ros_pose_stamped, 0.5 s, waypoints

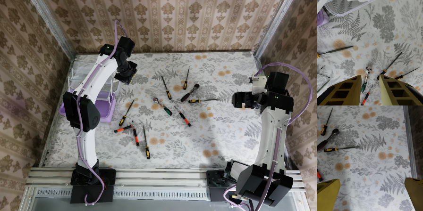R 281 -370 226, 56 -1 -83, 0 -100 1, 93. L 431 145 179, 25 -8 -96, 84 -48 26, 23. Camera -150 -38 954, 48 5 -87, 2 -100 -5
right_pose: {position: {x: 0.2806, y: -0.3701, z: 0.2258}, orientation: {x: 0.955, y: 0.002, z: 0.295, w: 0.003}}
right_gripper: {position: 0.0927}
left_pose: {position: {x: 0.4311, y: 0.1446, z: 0.1791}, orientation: {x: 0.855, y: 0.502, z: 0.089, w: 0.099}}
left_gripper: {position: 0.0230}

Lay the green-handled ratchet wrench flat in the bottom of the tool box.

right_pose: {position: {x: 0.2809, y: -0.3701, z: 0.2259}, orientation: {x: 0.955, y: 0.002, z: 0.296, w: 0.003}}
right_gripper: {position: 0.0930}
left_pose: {position: {x: 0.3889, y: 0.0438, z: 0.1008}, orientation: {x: 0.915, y: 0.397, z: 0.074, w: -0.022}}
left_gripper: {position: 0.0239}
